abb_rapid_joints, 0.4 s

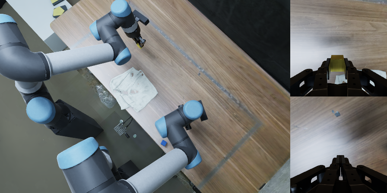R joints -194 -84 123 -130 -90 13, 468 -228 99, 1 0 -100, -45 -90 0, 1. L joints -193 -75 109 -134 -101 -16, 580 210 142, 13 -23 -97, 2 -97 23, 23. Camera 230 -211 1270, 15 16 -97, 73 -69 0
T_ROB_R: MoveAbsJ [-193.8,-84.1,123.4,-129.5,-90.1,12.5], vmax, fine, tool0;
T_ROB_R: g_MoveTo 1.3;
T_ROB_L: MoveAbsJ [-192.7,-75.4,109.1,-133.8,-101.1,-15.6], vmax, fine, tool0;
T_ROB_L: g_MoveTo 23.0;

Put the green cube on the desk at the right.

T_ROB_R: MoveAbsJ [-193.5,-84.5,124.2,-130.0,-90.1,12.7], vmax, fine, tool0;
T_ROB_R: g_MoveTo 41.3;
T_ROB_L: MoveAbsJ [-192.7,-75.5,109.1,-133.7,-101.0,-15.7], vmax, fine, tool0;
T_ROB_L: g_MoveTo 0.4;
